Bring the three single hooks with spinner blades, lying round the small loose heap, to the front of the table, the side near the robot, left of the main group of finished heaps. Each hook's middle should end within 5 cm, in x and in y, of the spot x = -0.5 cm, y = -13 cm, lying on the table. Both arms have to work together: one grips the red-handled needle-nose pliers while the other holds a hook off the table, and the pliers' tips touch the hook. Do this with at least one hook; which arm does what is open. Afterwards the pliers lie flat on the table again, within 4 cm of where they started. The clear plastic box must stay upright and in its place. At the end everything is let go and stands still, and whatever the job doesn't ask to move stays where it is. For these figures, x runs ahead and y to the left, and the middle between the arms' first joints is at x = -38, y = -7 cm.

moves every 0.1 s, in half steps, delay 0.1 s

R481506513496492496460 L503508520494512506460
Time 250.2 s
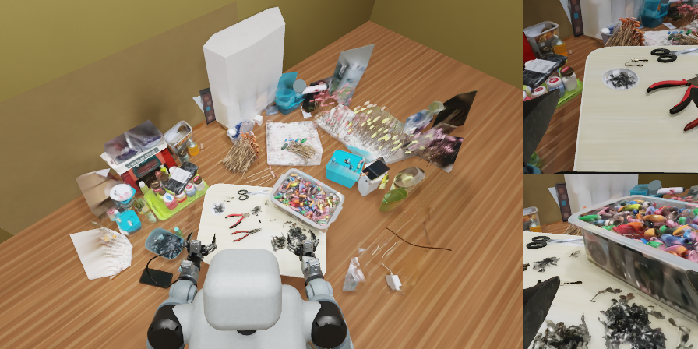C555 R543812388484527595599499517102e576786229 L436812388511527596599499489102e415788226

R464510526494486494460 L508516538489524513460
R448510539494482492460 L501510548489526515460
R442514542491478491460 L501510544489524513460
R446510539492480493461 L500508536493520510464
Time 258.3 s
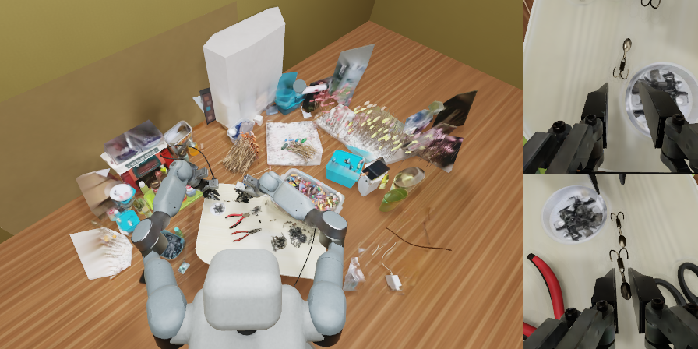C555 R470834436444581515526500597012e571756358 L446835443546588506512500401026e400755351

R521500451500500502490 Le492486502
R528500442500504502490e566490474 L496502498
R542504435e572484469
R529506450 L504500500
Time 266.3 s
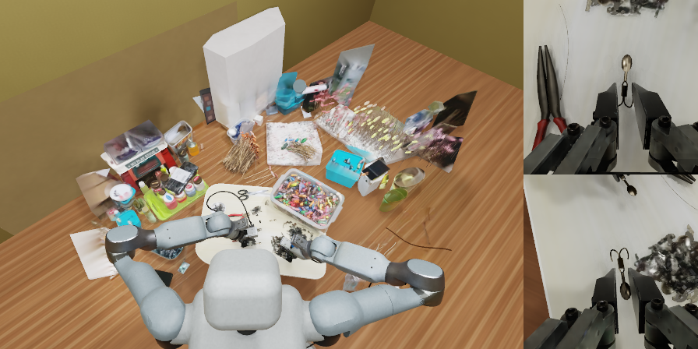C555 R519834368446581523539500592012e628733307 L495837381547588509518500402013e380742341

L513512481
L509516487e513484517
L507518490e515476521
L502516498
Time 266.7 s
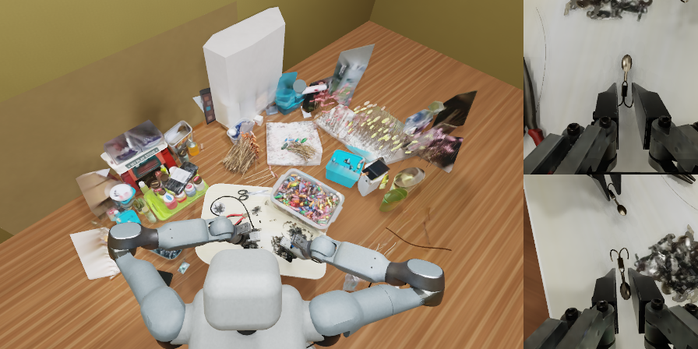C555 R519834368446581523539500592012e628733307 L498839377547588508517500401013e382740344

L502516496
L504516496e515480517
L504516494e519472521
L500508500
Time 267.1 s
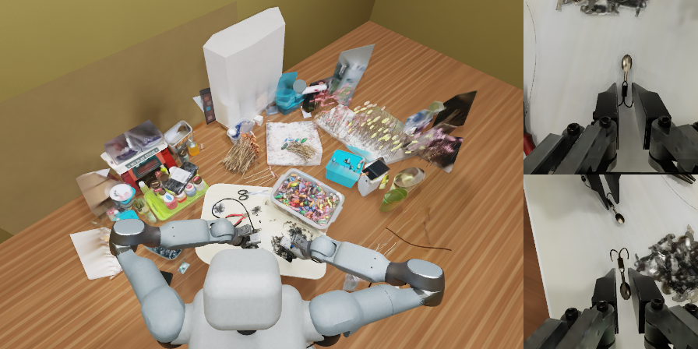C555 R519834368446581523539500592012e628733307 L498842376547588508517500401013e384737346

hold
hold
hold
L502500500500500500514
L502498500500500500508
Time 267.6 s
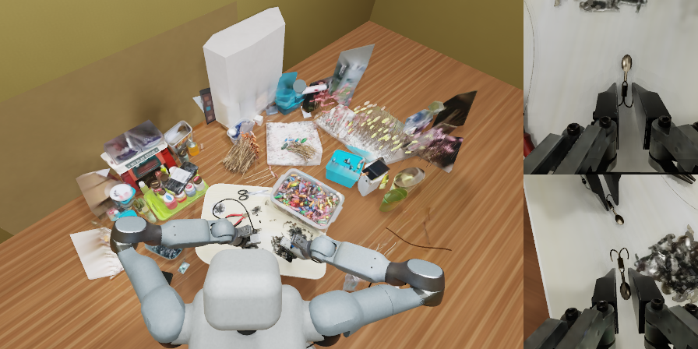C555 R519834368446581523539500592012e628733307 L498843376546588508517500401014e385734347

L500478502500498500505e507464510
L498460504e505446510
L484458527502496500511
L471468548502492498511
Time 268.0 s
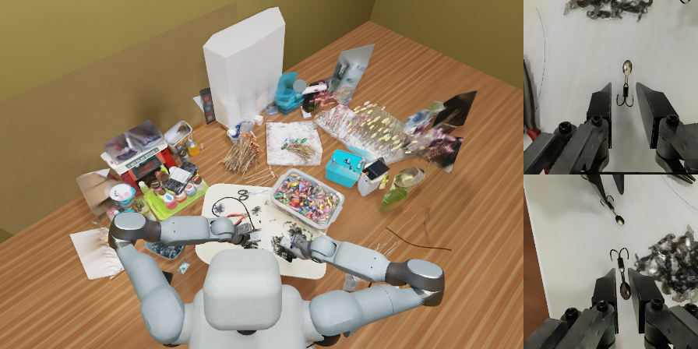C555 R519834368446581523539500592012e628733307 L498837378547588509518500402023e385728348

L469478546502492498508
L469490550502492498500e498464500
L473496548500492498500e504466504
L467504548500492502500
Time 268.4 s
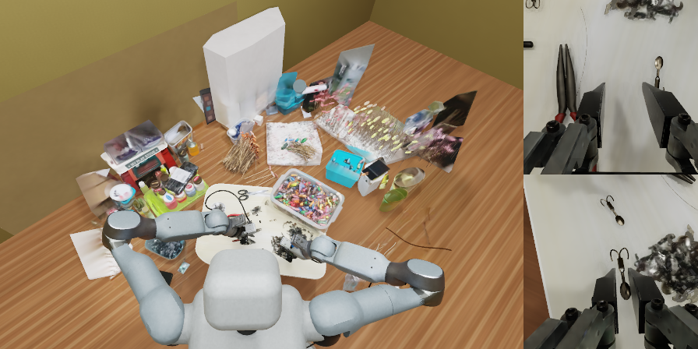C555 R519834368446581523539500592012e628733307 L493834387548587512524500403031e384724347

L476502536
L485502519
L487502517502496498500
L487502517e506480504
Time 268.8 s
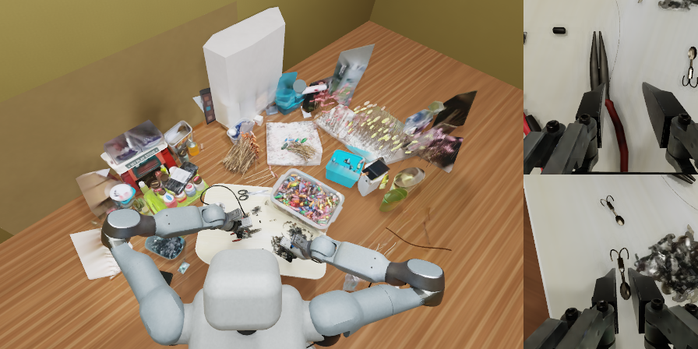C555 R519834368446581523539500592012e628733307 L489834393548587514526501404031e384721347

L485504517e510476507
L487502517500498502500
L491502513
L491502511500498500500
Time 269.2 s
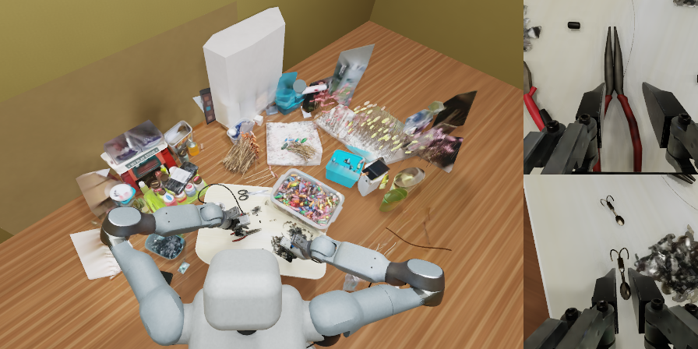C555 R519834368446581523539500592012e628733307 L486835396548587515528501404031e385719347

L491502513
L493502510500498500500e506488504
L494502506e506488504
hold
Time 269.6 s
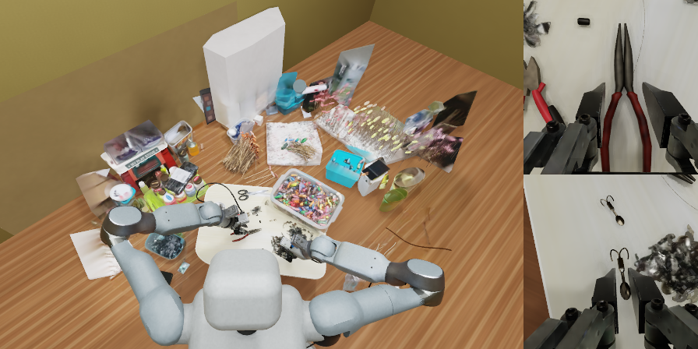C555 R519834368446581523539500592012e628733307 L485835398548587515529501404031e385718348

hold
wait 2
L512520501
L524540500500498500500
L520530497
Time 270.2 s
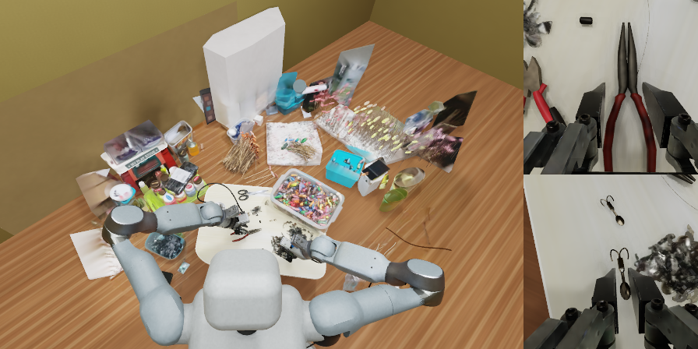C555 R519834368446581523539500592012e628733307 L487839399547587516530501405031e387719349

L508518498
L502516504
L502516498
L500512498
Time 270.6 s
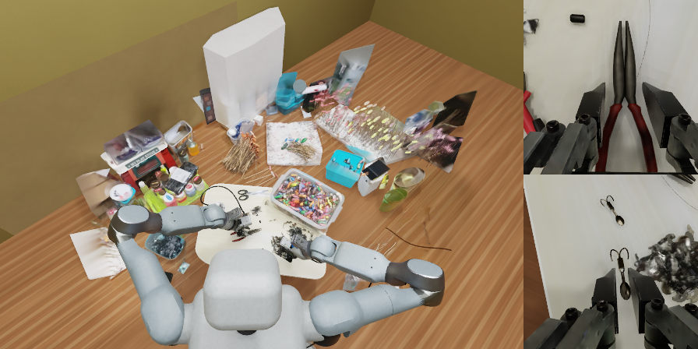C555 R519834368446581523539500592012e628733307 L488842398547587516530501405031e389722351

L500506500500500500469
L500504498500500500469
L500502498500500500480
L500502498500500500481
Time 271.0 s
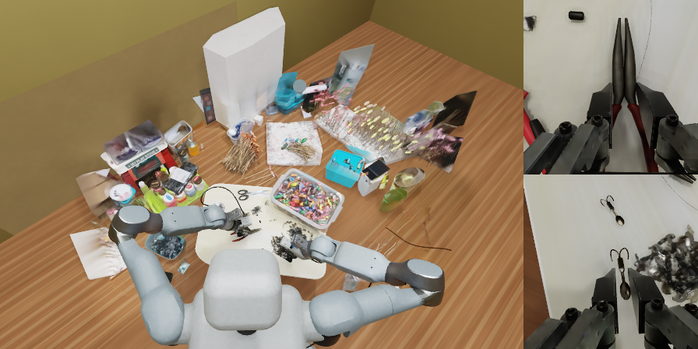C555 R519834368446581523539500592012e628733307 L488843399547587516530501405020e389722351

L500502498500500500481
hold
L500492498
L500482498
L500458500
L500440502
L504454504
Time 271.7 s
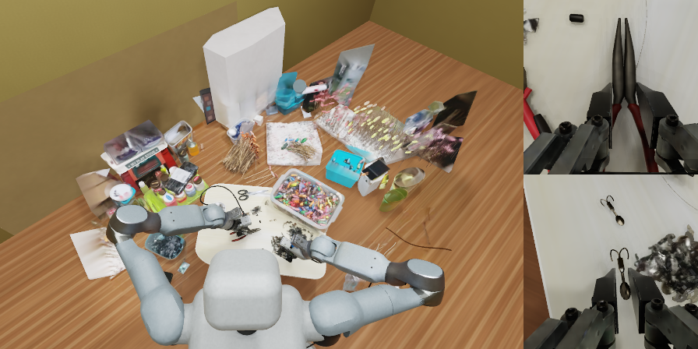C555 R519834368446581523539500592012e628733307 L488837398547587516531501405020e388720350

L504480502
L502496498
hold
L500496502
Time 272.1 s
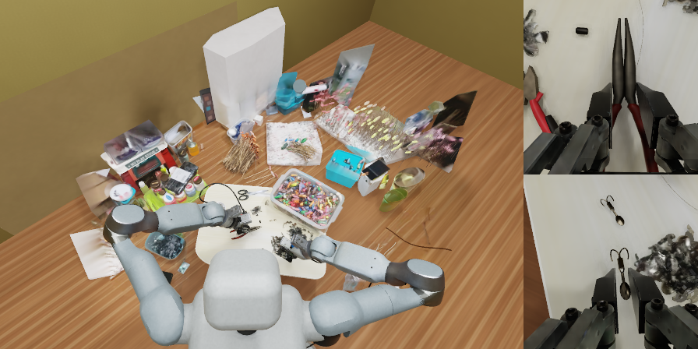C555 R519834368446581523539500592012e628733307 L488835398547587516530501405020e387718349

L500496502
hold
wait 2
R489502521 L498498494500504500490
R479502541 L495494488500506500490
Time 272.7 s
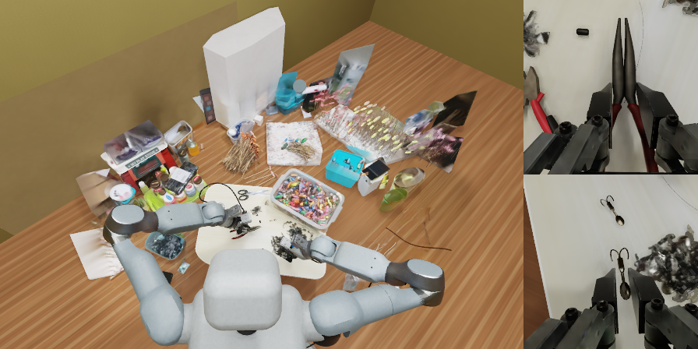C555 R518834368445581523539501592012e628733308 L488834398547587515530501405020e387718349

R472502564 L491494485500508500490
R470502570 L491496483500508500490
R472502570 L491496485500508500490
R487502545 L495498488e504484500
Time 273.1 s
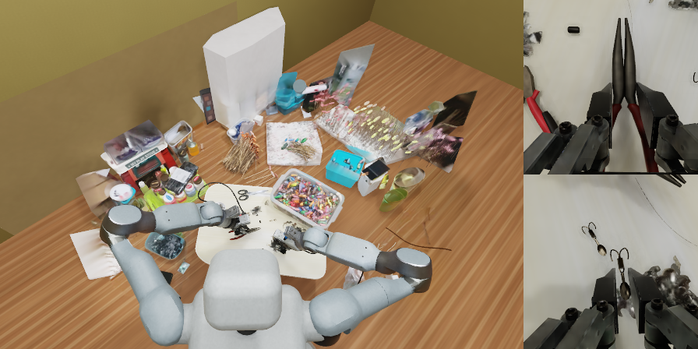C555 R511835380445581522539501592012e623737319 L487833395548587513524501403020e386716348

R490502537 L496498492500504500490e504484502
R486502537 L495500490
R484498539e478492539 L495500488500504500490
R490500535e482488533 L495500490500504500490
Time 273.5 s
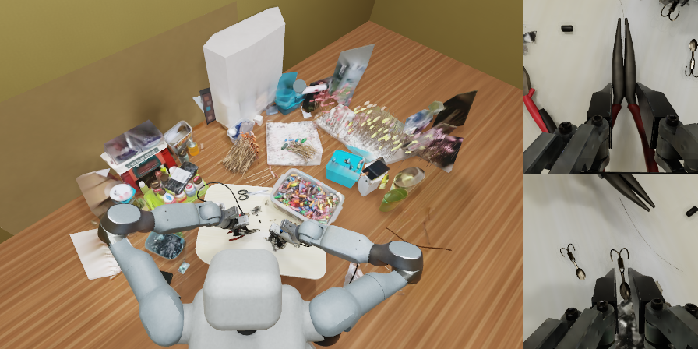C555 R507835387445580523539501592012e619738325 L486832393549586511522501402020e385714347

R494504526 L496500494500504500490
R497504516 L498500496
R499502512
R497500514
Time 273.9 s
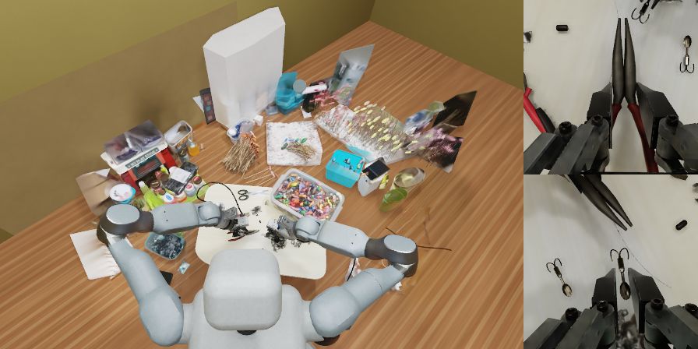C555 R506835390445581523539500592012e617737330 L485832393549586511520501402020e385713347

R495500516e487484521
R495500518e487482523
R499502518 Le506492504
R499502512 Le506490504
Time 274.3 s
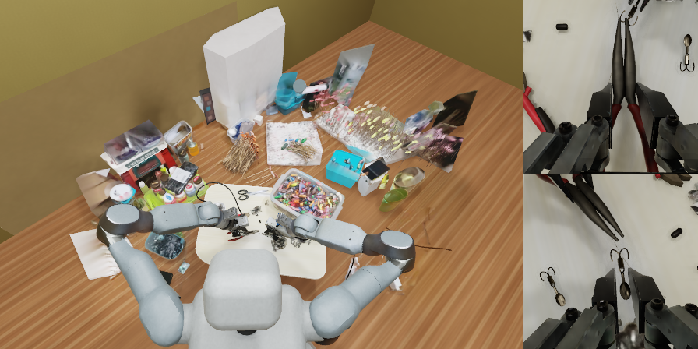C555 R505835393445581523539500592012e615735333 L485832392549586511520500402020e385713347

R500502506
R502500504
R504500504
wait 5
L508504499
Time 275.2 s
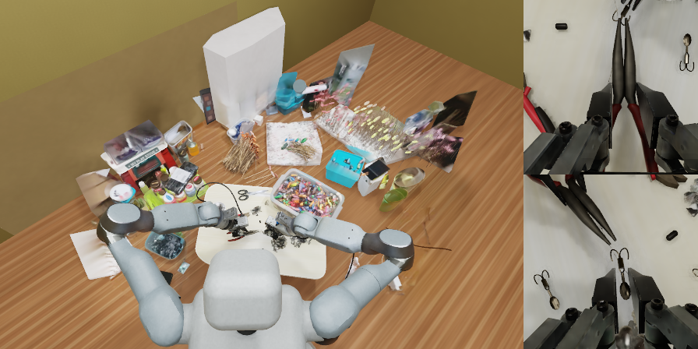C555 R504835394445581523539500592012e615735334 L485832392549586511520501402020e386712347

L512506499
L514508497
L508506501
L504508502
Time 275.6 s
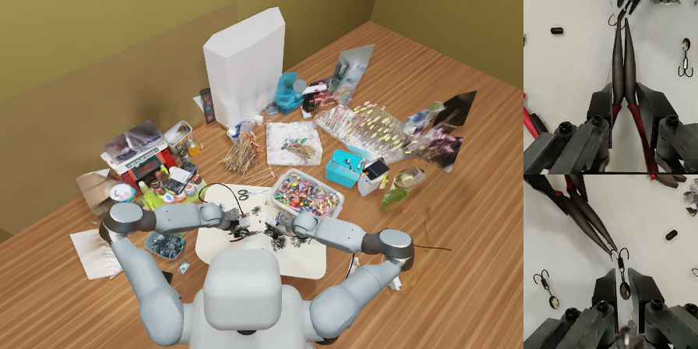C555 R505835394445581523539500592012e615735333 L487833392549586510520501402020e387713349

L500512502
L500514502
L500510502
L498506502
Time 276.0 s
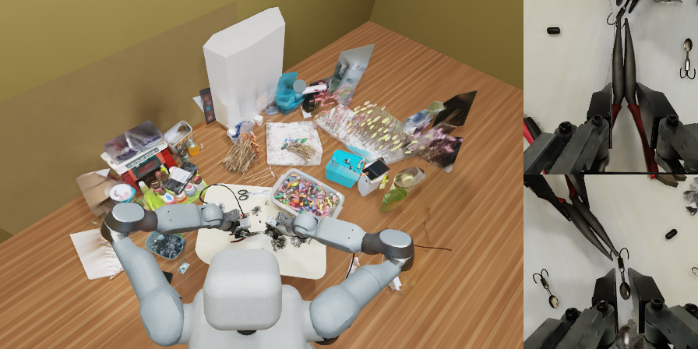C555 R505835394446581523540500592012e615735333 L488835392549586510520500402020e388714349

L496504502
L496504502
L496504502
L496502502
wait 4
R498502500 L498492500
R498504500 L500482500
R499504478500498498490 L500478506
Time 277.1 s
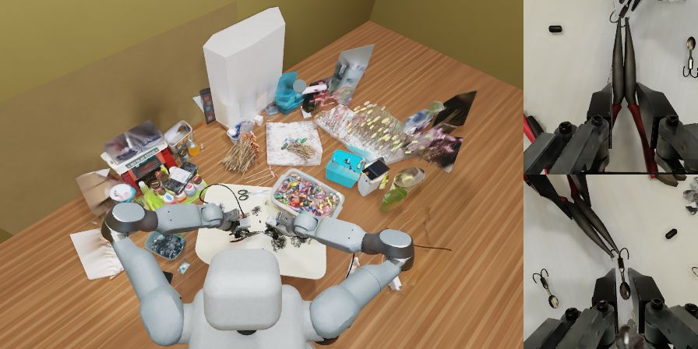C555 R505835394445580523539500592012e615735333 L487835392549587511520501402020e388714349

R501504454500494498490 L505478512500498498490
R504508430498488498490 L505496524500494498490
R505510422498482498490e515482481 L508512530500490498490
R504508430498484500490e511482487 L510520525500490500490
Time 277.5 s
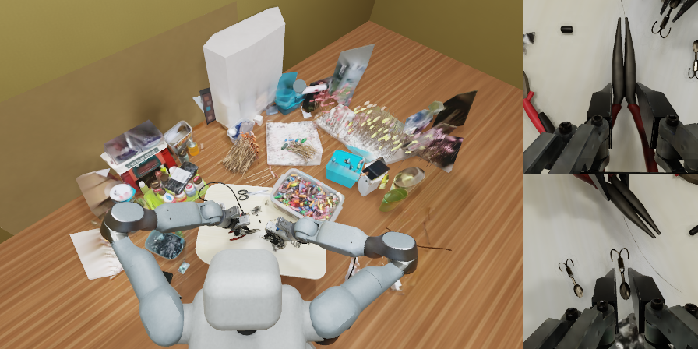C555 R504835383444580519532500595012e617734330 L487835396548587512524500403020e388714349

R504512442498486498490 L509520513500494500490
R507518449498488498490 L508518507502496498490
R505518456500490498490 L508516503502494498490
R506518464500492498490 L508512499
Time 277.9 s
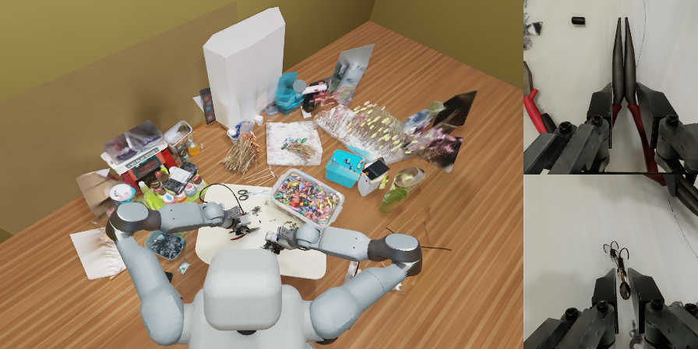C555 R504837374442580514523499597012e618732329 L487840398547587515529501404020e390717351

R504514468498492500490 L510506499
R505518480 L508504501
R507522490 L508504503
R507524492 L508504501
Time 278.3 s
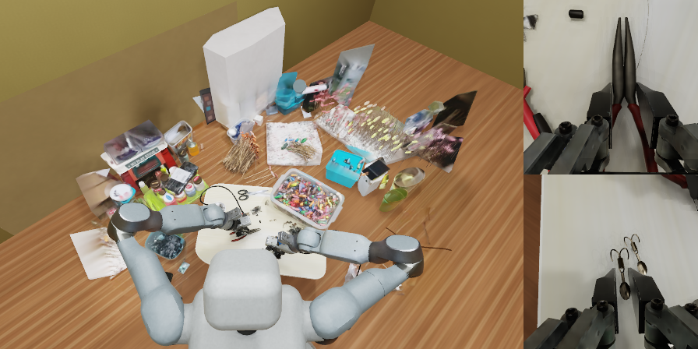C555 R504838370441580512519499598012e619732328 L487841398547587515530501405020e390719351

R508524494 L508502501
R506524494 L506502502
R506524494 L506502502
R506518496 L506500500
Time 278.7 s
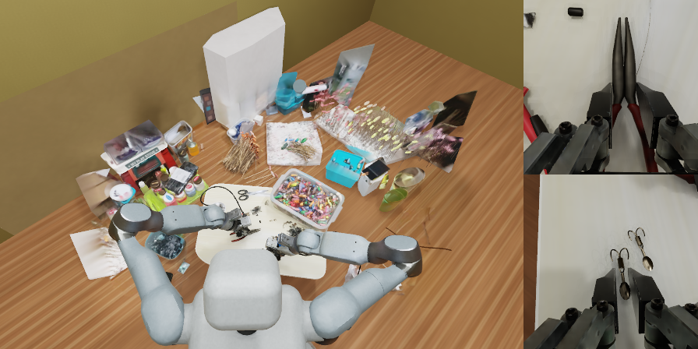C555 R504841369441580512519499598012e618733328 L487843398547587515530501405020e391720352

R506512496 L506500500
R506510498 L506500500
R506508498 L506500500
R506508498 L504500498
R506508498 L504500498
R504508498 L504500498
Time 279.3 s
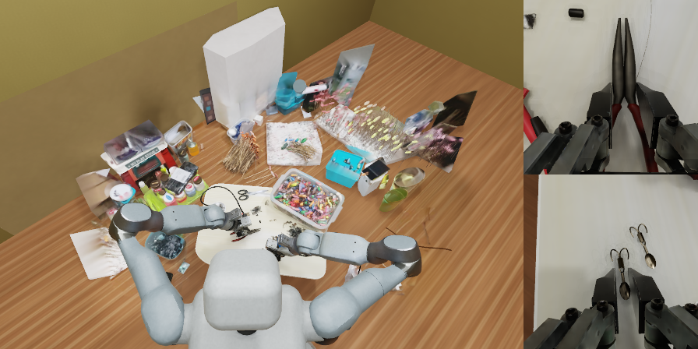C555 R504842369441580512519500598012e618734328 L488843398547587516530501405020e391720352

R504504500 L504500498
hold
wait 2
R500500500500500498514 L502498498498498500514
R500498500500500498509 L502498498498498500511
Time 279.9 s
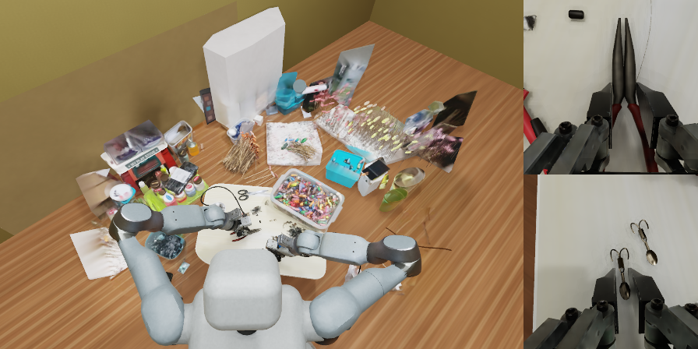C555 R505843369442581512519500598012e618734328 L488843398547587516530501405021e391720352

R502474500500500500506 L504476502500500500509
R506454498 L508452505
R526446496500500502540 L532450524500502500492
R542446493502500502540 L550464537500504500492
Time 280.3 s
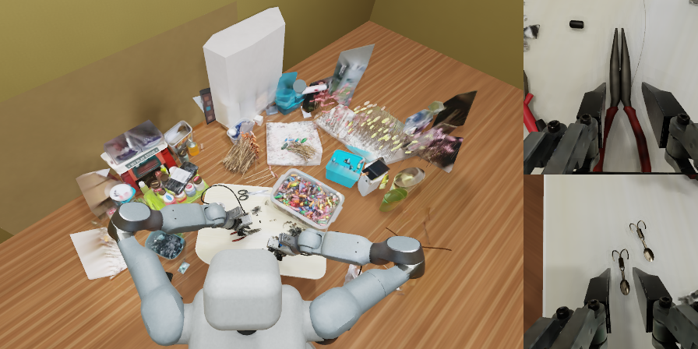C555 R507838368443581511519501598025e620731325 L489838399547587515530500404029e392718352

R550452495502500500540 L557472543500504502494
R551460489500500500540 L553484547
R554466491500500500540 L553492547502502502500
R548474491500500500527 L545500539
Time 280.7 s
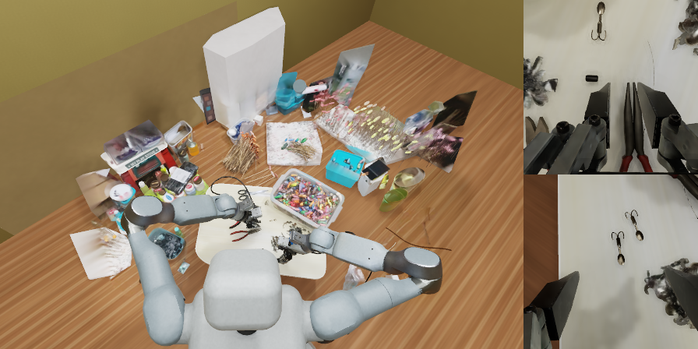C555 R519828366442581511519500598089e627726312 L502834406546588513526501403023e402717358

R534478494502500500513 L534500532
R528482494 L526498524498500500500
R524484495 L521498519e533494512
R520488497 L517498521e529492510
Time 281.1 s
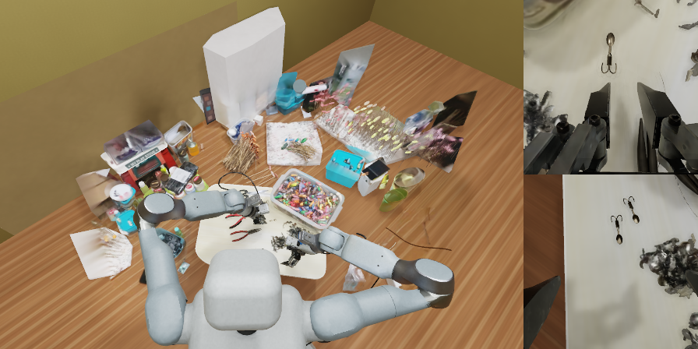C555 R525825365442581511519500598101e630724303 L508835410546588512525500403023e409718361

R516490497 L511498517
R514492497 L509498515500500502500
R512492497 L509498511
R512492497 L509500509
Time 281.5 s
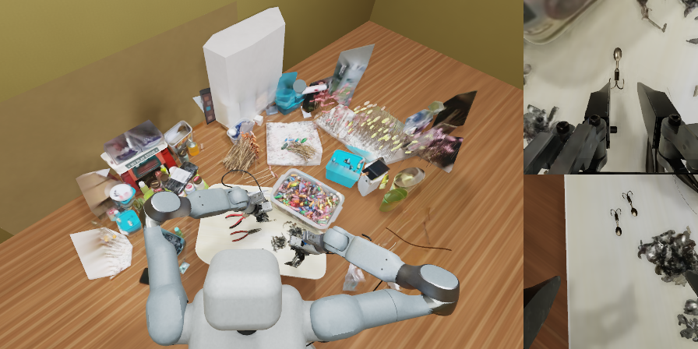C555 R528824364442581511519500598101e631724299 L511835413546588512524500403023e414717363

R512492497 L509500509
R508492499 L509498509
R502494502 L504496506
L500496504
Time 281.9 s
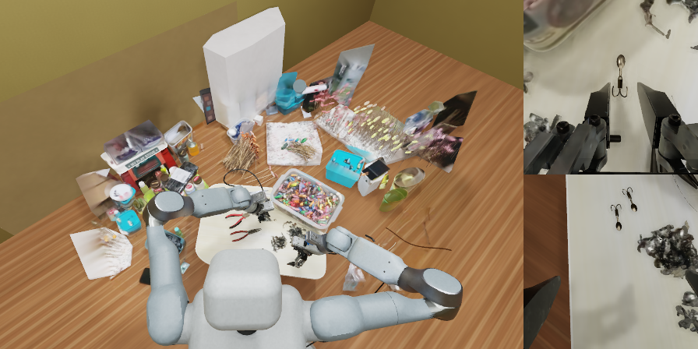C555 R531822363442581511519500598101e631724296 L513835414545588512524501403023e416718363

L500496502
L500496502
L500496502
L498498502
L498498502
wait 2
L508518505500506500500
L518540507500512500500
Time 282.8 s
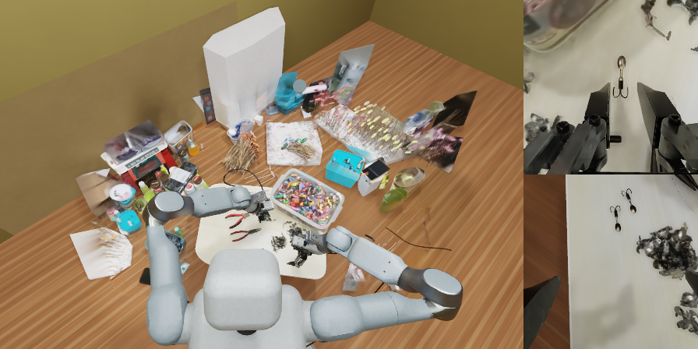C555 R530822364442581512519500598101e631724296 L513836415546588511523500403023e417719364

L512544501500508500500
L502534498
L498522500
L500518500e496522500
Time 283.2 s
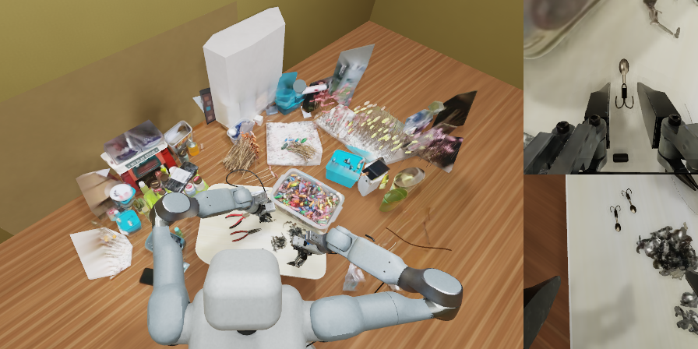C555 R530822364442581512519500598101e631724296 L515842415546588509520500402023e420723365

L500516498e496524498
L502512496
L500510496500500502478
L498510496500500502478
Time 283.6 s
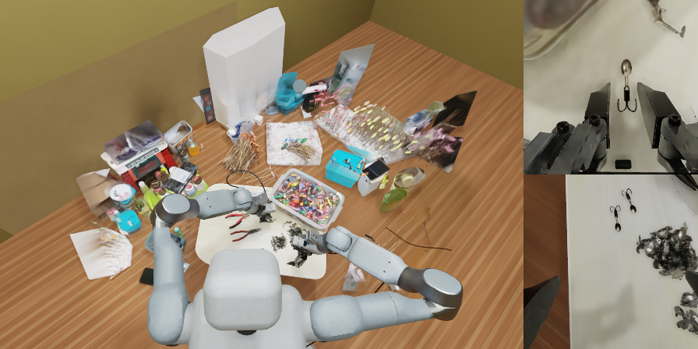C555 R530822364442581512519500598101e631724296 L515843416547588510520500402013e420725364

L498510496500500502488
L498510496500502502489
L498508494500502502489
L498508494500500502489
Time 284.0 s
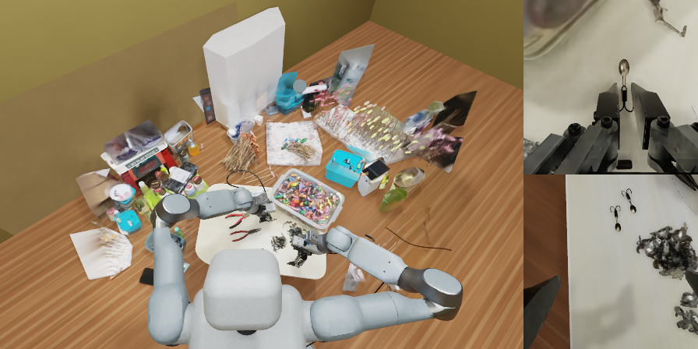C555 R530822364442581512519500598101e631724296 L515843416546588510520501402012e420725364

L498492494
L498476494
L500454498
L502438502
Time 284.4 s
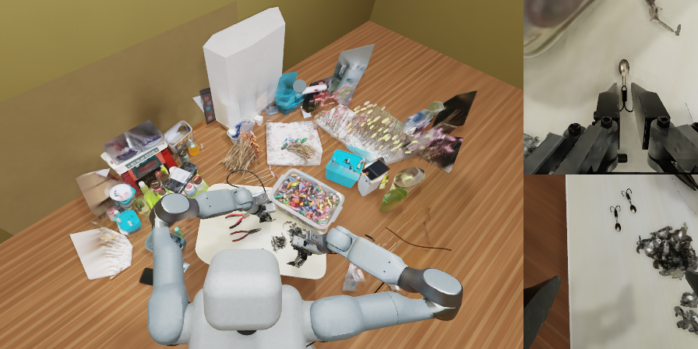C555 R530822364442581512519500598101e631724296 L515841415545589510520501402012e419724364

L504458500e484484495
L504484498e490500497
L502500494
L502500496
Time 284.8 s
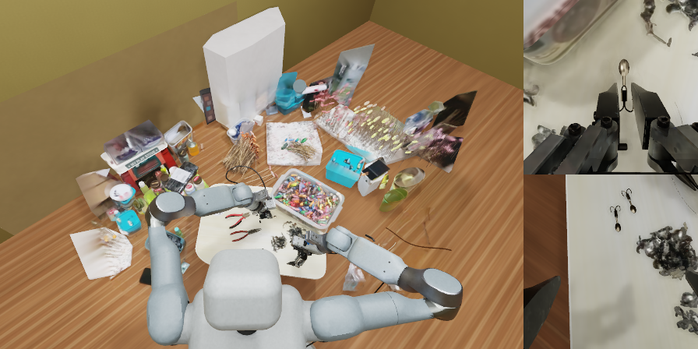C555 R530822364442581512519500598101e631724296 L515834415545589510520501402012e417720364

hold
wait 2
L486498475
L471498450500502498490
L464500434
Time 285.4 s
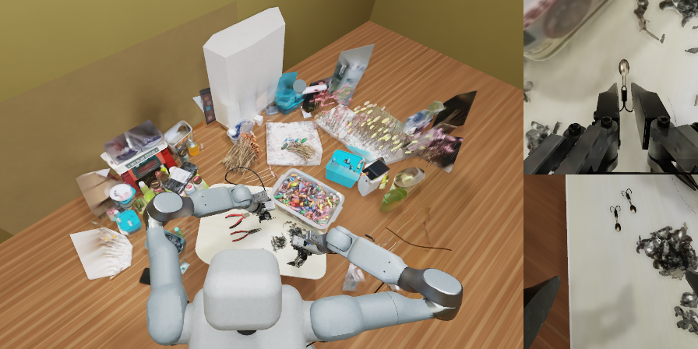C555 R530822364442581512519500598101e631724296 L513834412546588510520501402012e414720363

L466502430
L472502436498504502490
L470504438
L466504438
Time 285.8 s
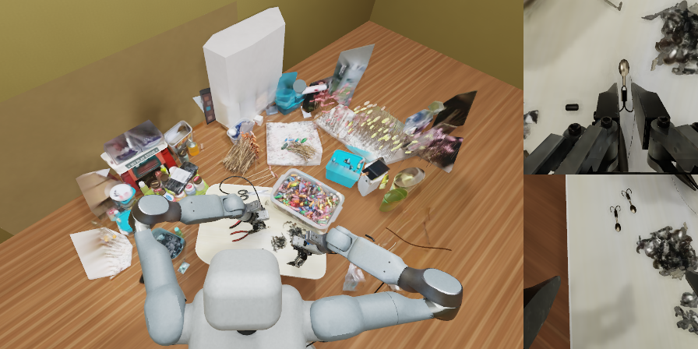C555 R530822364442581512519500598101e631724296 L507834400546588509518500402012e404718359

L466506440500502500490e467478482
L473512446e479482487
L475516455
L478518463
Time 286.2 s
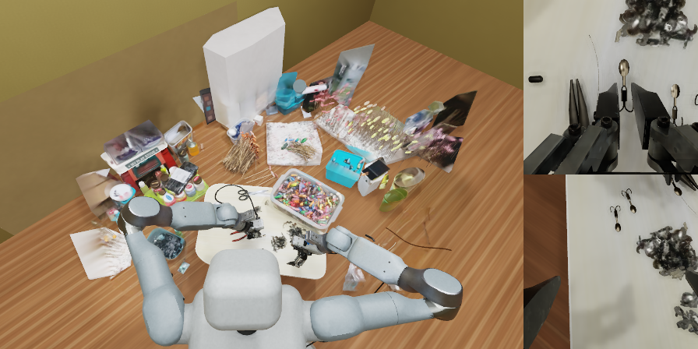C555 R530822364442581512519500598101e631724296 L501836389546588509518501402012e398715356

L484514471
L487512477
L491514485
L496518492e508498505
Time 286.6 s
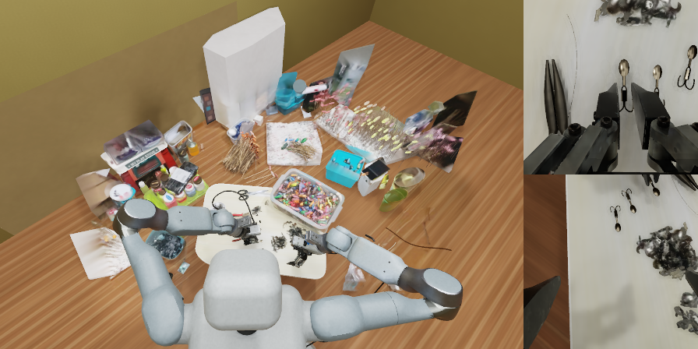C555 R530822364442581512519500598101e631724296 L498838384546588509517500402012e395716354

L498518496e510500507
L496518500
L496516502
L496518498
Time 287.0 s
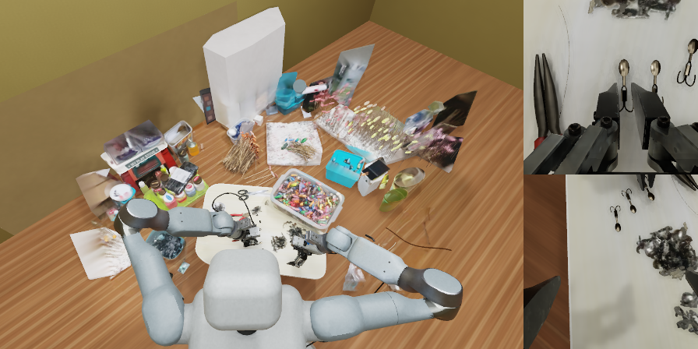C555 R530822364442581512519500598101e631724296 L497841383546588508517500402012e396716355

L498512498
L500508500
L500504502
hold
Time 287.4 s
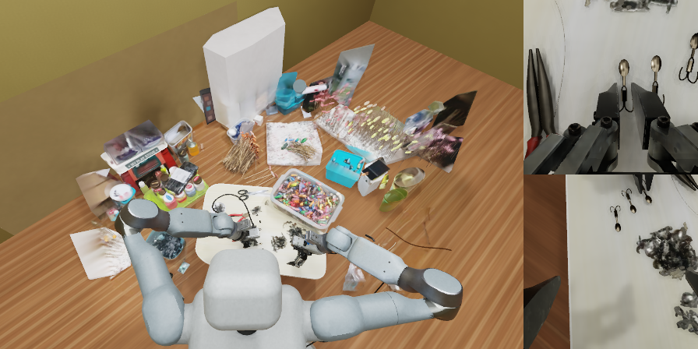C555 R530822364442581512519500598101e631724296 L497842383546588508517500402012e396717355

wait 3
L500500500500502500514
L500500500500502500509
L498480500500500500506
L498460500
L484436497500500500540
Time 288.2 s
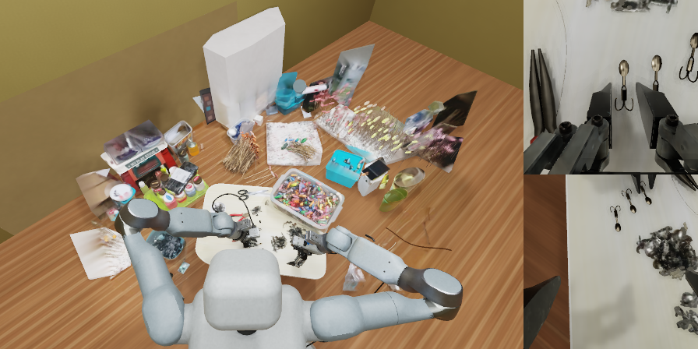C555 R530822364442581512519500598101e631724296 L496840383546588508517501401020e394714353

L472422494500502500540
L462428494500502498540
L457440493500500500540
L472468494500500500540
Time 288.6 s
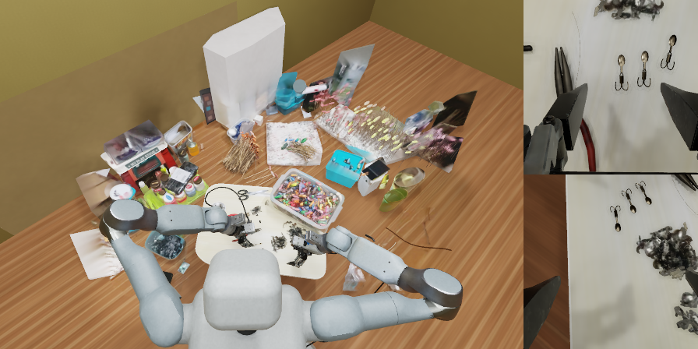C555 R530822364442581512519500598101e631724296 L489826382546588508517500401074e389707348

L494488496500500500527
L500500496500500500513
hold
hold
